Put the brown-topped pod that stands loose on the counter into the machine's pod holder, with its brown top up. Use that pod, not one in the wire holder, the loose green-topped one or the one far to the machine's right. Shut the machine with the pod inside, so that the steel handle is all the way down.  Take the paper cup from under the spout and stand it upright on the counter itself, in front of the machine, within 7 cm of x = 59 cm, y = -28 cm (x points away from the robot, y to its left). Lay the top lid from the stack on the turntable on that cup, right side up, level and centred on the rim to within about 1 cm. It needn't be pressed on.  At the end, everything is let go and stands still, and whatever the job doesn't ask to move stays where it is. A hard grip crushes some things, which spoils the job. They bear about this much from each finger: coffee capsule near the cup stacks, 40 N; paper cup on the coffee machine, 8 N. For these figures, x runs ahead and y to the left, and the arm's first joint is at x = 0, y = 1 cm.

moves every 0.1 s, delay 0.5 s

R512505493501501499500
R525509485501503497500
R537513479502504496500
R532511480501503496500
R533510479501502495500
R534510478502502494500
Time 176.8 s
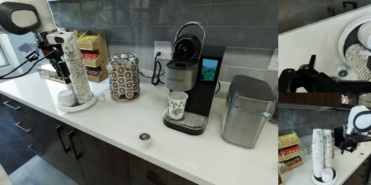C528 R413564402502599513432492573088e361475287

R538511475502503494500
R530508478502502495500
R531508477501502495500
R533508476502502494500
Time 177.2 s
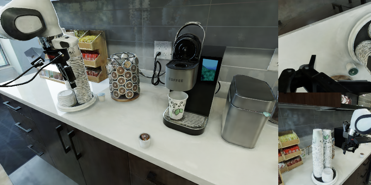C528 R421568398504599514435492576088e361475287

R538510474502503493500
R530508478501502495500
R531509477501502495500
R533509478501502495500
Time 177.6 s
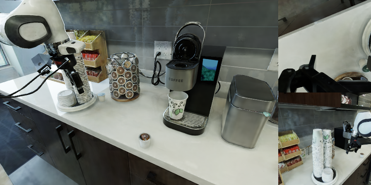C528 R431572392508599515438493578088e362475287

R539511476502503494500
R531510480501502495500
R532512480501502495500
R534513480501502495500
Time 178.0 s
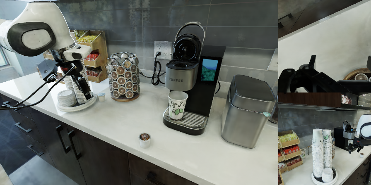C528 R441576386513598516441495580088e362475287

R540514477501503494500
R533511481500502495500
R534512481500502495500
R535512481501502495500
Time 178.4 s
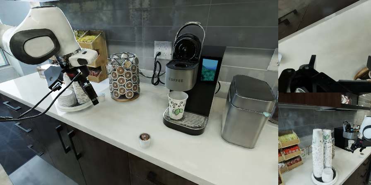C528 R450578380517597517444496583088e363475287

R540514478501502495500
R532512481500502496500
R533512480500502495500
R535512481500502495500
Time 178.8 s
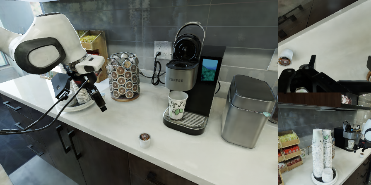C528 R460582374522596518447497585088e366475289

R540513478501502494500
R533511482500502496500
R535512481500502496500
R537512481500502495500
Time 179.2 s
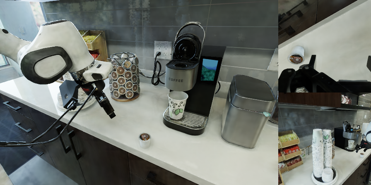C528 R469586368526595518450497587088e370475291

R541512480501502494500
R536510483500502495500
R533509486500502496500
R530507489500501497500
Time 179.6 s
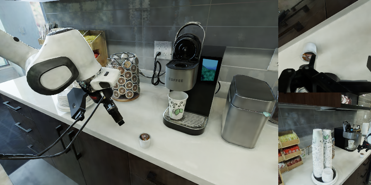C528 R478589362530594518454498589088e374475293

R528506491500501497500
R525505491
R522504493501501498500
R519503495
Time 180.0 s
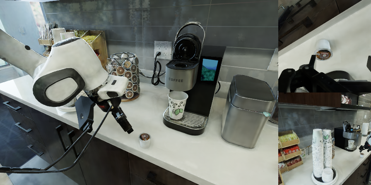C528 R487593356535592518457499590088e379476296

R517502496501500498500
R516502496
R515501496500500498500
R515501495
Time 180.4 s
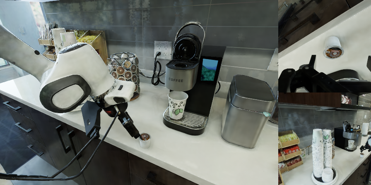C528 R493595353537591517458500591088e383477298

R513500496
R511500498
R509499499
R508499500
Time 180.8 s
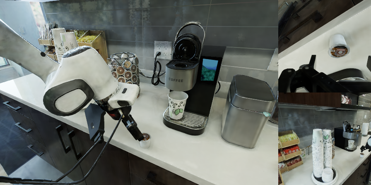C528 R496597351538591518459500591088e385477299

R507498500
R507498500
R506498500
R504499500
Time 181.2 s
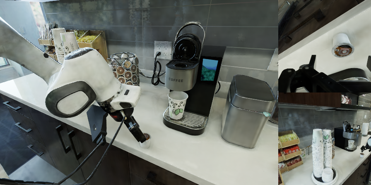C528 R498597350539591517459500591088e387478300

R502500500
hold
hold
hold
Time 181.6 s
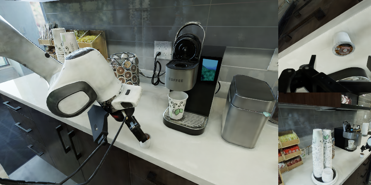C528 R499597350539590517459500591088e387478300

hold
R501506506501500499492
R503512511501500499492
R504518517500500500486
